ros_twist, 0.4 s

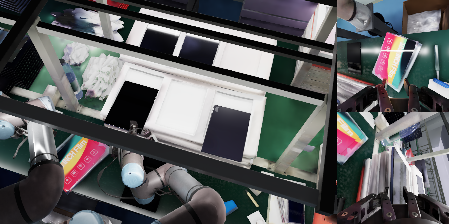R 430 251 204, 80 34 -50, 53 0 85, 39. L 305 581 183, 8 -42 -90, 0 91 -42, 47. Camera -91 -73 1493, 44 14 -89, 30 -95 0

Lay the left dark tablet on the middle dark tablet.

right_twist: {linear: {x: 0.012, y: -0.002, z: 0.081}, angular: {x: 0.00, y: 0.00, z: 0.01}}
right_gripper: {position: 0.007}
left_twist: {linear: {x: 0.000, y: 0.000, z: 0.000}, angular: {x: 0.00, y: 0.00, z: 0.00}}
left_gripper: {position: 0.046}
